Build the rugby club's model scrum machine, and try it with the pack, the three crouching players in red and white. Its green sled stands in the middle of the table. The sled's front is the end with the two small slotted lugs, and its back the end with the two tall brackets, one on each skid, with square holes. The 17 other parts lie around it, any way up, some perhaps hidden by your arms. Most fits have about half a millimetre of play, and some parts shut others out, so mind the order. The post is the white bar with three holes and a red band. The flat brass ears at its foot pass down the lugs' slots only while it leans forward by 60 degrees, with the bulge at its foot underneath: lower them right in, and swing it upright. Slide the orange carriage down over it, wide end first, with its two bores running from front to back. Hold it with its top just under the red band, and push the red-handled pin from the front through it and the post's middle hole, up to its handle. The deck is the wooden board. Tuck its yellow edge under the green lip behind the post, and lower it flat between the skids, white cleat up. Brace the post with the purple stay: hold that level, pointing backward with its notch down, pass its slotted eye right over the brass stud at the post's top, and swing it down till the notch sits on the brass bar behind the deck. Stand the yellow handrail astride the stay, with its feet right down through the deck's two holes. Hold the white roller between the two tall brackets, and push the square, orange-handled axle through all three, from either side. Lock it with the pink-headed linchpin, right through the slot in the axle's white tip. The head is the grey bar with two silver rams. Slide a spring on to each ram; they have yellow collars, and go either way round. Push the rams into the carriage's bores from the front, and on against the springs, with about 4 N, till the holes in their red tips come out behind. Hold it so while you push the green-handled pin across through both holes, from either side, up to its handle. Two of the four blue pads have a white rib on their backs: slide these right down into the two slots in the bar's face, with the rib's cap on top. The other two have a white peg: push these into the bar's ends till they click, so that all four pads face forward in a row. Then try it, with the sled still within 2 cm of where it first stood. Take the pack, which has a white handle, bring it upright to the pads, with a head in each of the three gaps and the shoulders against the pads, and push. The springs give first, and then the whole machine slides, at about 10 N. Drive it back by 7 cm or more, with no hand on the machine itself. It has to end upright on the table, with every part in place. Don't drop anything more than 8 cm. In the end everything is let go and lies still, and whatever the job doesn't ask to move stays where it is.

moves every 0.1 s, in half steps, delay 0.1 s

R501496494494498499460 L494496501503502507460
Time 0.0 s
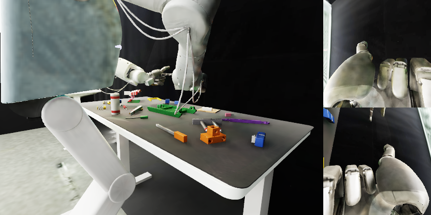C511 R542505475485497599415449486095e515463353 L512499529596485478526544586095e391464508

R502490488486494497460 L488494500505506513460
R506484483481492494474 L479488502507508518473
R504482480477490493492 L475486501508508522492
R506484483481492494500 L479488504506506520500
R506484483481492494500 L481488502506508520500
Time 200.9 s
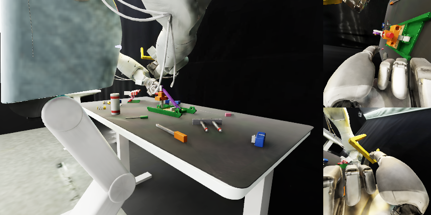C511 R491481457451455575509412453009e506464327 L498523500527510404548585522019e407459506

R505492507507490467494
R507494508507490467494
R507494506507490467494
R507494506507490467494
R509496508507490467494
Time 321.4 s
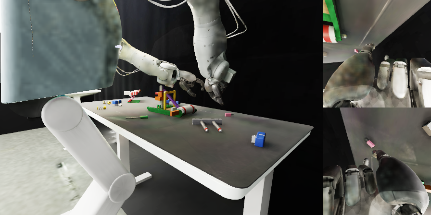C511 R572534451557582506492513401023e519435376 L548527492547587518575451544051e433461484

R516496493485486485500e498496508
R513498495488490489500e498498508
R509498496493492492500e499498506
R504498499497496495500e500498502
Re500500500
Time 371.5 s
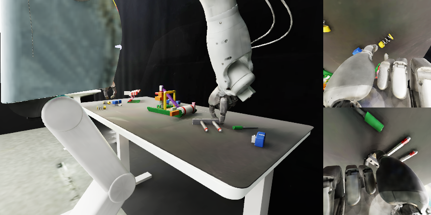C511 R558548416520598507497508400019e521434362 L408538534482598504529502596034e330475474

R500502502
hold
hold
hold
hold
R502500500500500500484
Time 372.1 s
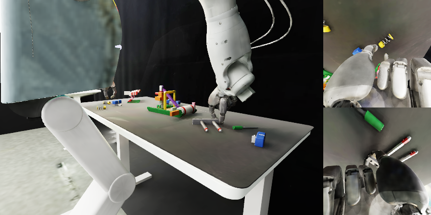C511 R558549416520598507497508400017e521435362 L408538534482598504529502596034e330475474

R502500500500500500484
R500500500500500500491
R498500500502500500491
R500500500500498500491
hold
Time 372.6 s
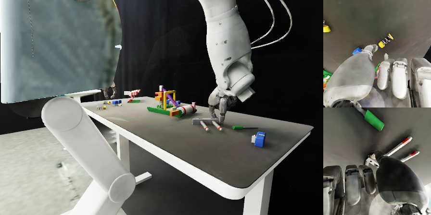C511 R558549416520598508498508400012e521434362 L408538534482598504529502596034e330475474

hold
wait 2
R498484502
R498466502
R499460504
R498462508
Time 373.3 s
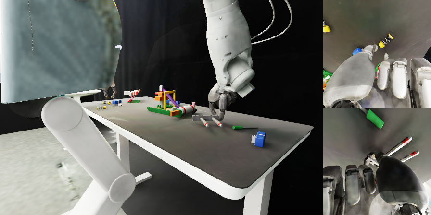C511 R557543417520598507498508400012e520430361 L408538534482598504529502596034e330475474

R498462510
R496462509
R499478506
R502494500
Re500504490
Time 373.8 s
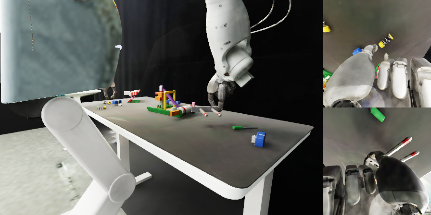C511 R557536419520598508498508400012e520425359 L408538534482598504529502596034e330475474

hold
hold
hold
hold
hold
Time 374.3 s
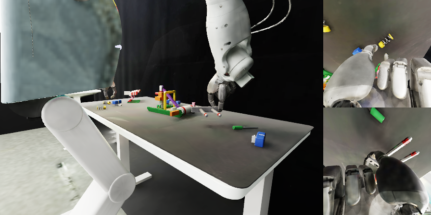C511 R557536419520598507498508400012e520425358 L408538534482598504529502596034e330475473

L498488500497500487500
L496474501493502474500
L496488501493502482500
L498504500495500493500
L500508500497500493500
L498508500499500494500
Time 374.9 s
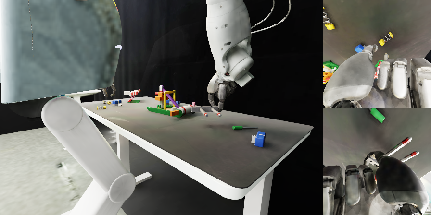C511 R557536418520598507498508400012e520426358 L407536535495600500531502595034e327473471

L498508500499500496500
L500508500497500495500
L500508500497500493500
L500504500
Le497490505
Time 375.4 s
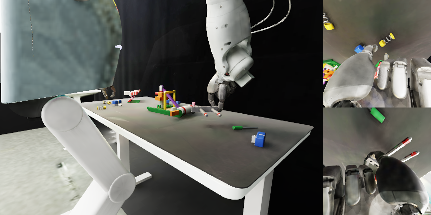C511 R557536418520598507498508400012e520426358 L407538535500600498531501595034e326473470

Le496490507
hold
hold
hold
R501494515502504500491e499498504
R502480551504510499491e500494518
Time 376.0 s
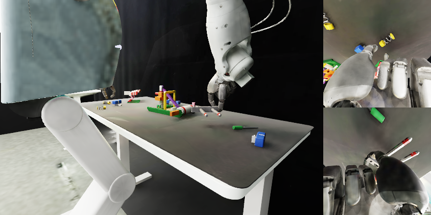C511 R557536419520598507497508400012e520425360 L407538535501600498531502595034e326472470

R500462600509516498491e499490536
R489444641513522499491e495486554
R470432663512526502491e492480566
R441424676509526506491e486478577
R410426669504526511491e479478581
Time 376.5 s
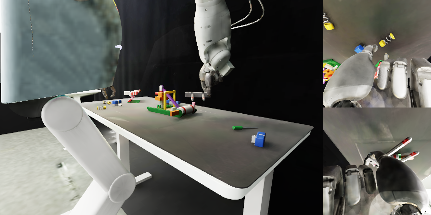C511 R551521457520597512475517405012e517421373 L407538535501600498531502595034e326472470

R377430656499522516491e472478584
R349436634494516519491e466478583
R328444607487512522491e461480580
R323454573481506521491e461482571
R329462548478500518491e461486561
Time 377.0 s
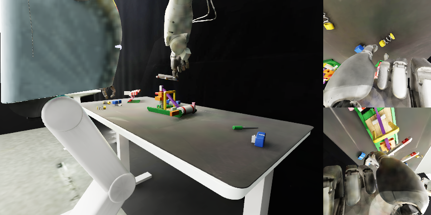C511 R510504489503600501459502409012e510416393 L407538535501600498531502595034e326472470

R352470526479496514491e465490550
R388478509484496509491e472492535
R434488503491496504491e484494519
R475496501e494498507
hold
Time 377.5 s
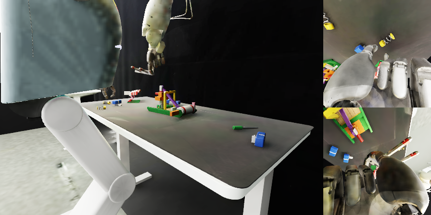C511 R486500492496599488462488408012e503415402 L407538535501600498531502595034e326472470

hold
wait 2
R502528500e501516506
R502582500e500546520
R500592500e499550522
R496544499e498526510
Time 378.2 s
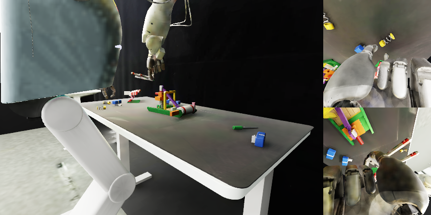C511 R485512492496599488462487408012e503419404 L407538535501600498531502595034e326472470

R500508500
hold
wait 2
L500508500500502500496
L500516500
L500516502
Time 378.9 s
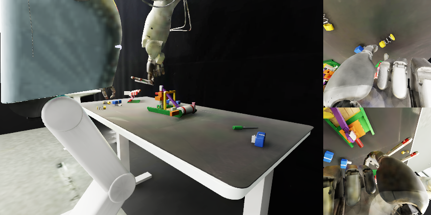C511 R485513493496599488462487408012e503422405 L407540534501600498531502595030e326472471

L500514502
L500512500
L500510500
L500508500e498490510
L500508500e498490512
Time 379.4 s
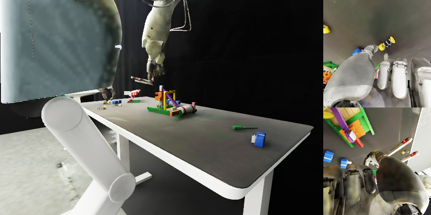C511 R485513493496599488462487408012e503422405 L407543535501600498531502595030e327472471

L500508502
L500508500
L502508500
L502508502
L500506502
